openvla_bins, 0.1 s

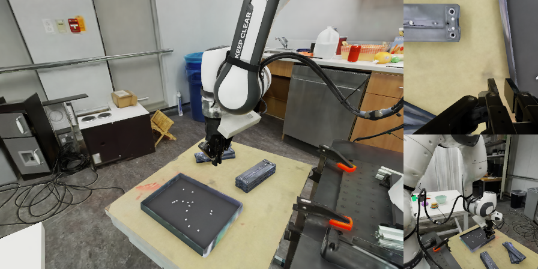R 49 86 687, 2 88 48, -76 33 -56, 16. Camera 398, -4 -88 -47

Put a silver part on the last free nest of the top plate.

111 136 129 128 128 128 47
